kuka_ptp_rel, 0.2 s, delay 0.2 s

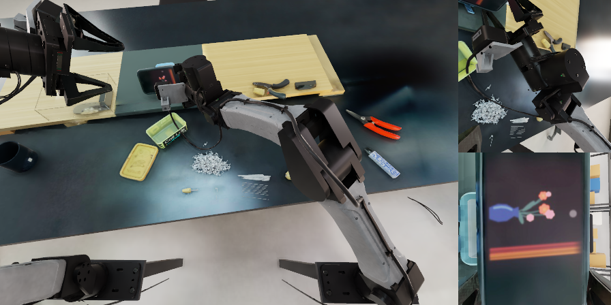R joints 42 148 115 13 5 -78, 536 154 65, 75 56 -34, 37 6 93, 77. L joints 4 86 90 -61 44 -32, 354 219 266, 44 -67 -60, 16 -59 79, 95. Camera 59 -3 518, 44 1 -90, 1 -100 -1

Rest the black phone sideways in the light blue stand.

R: PTP_REL {A1 -0.04, A2 -0.17, A3 -0.50, A4 0.42, A5 -0.04, A6 -0.03}
R: GRIP(35.7)
L: GRIP(96.2)
